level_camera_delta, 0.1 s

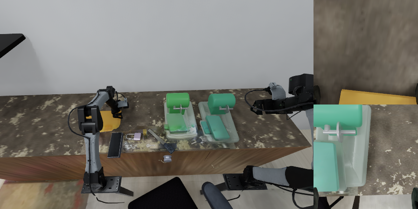R 515 521 374, 2 87 50, 100 -3 1, 98. L -309 824 574, 23 97 6, 25 0 -97, 97. Camera 838, -2 79 62, 100 3 0

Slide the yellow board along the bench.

R500500500 L458509508498484502501
